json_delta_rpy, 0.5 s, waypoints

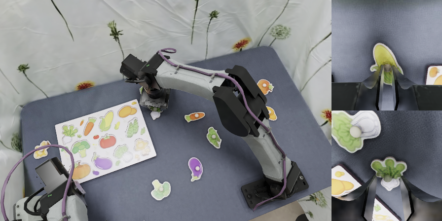R 378 17 23, 25 -13 -96, -49 -87 -1, 39. L 131 360 24, 1 53 -85, 100 -1 1, 13. Camera -13 106 822, 41 -13 -90, -31 -95 0

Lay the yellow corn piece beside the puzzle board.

{"right": {"position": {"x": -3.6, "y": -3.7, "z": 23.0}, "rotation": {"roll": 1.1, "pitch": -0.7, "yaw": 1.1}}, "left": {"position": {"x": -19.9, "y": -3.3, "z": 23.4}, "rotation": {"roll": 1.7, "pitch": 0.2, "yaw": 0.6}, "grip": 0.00}}
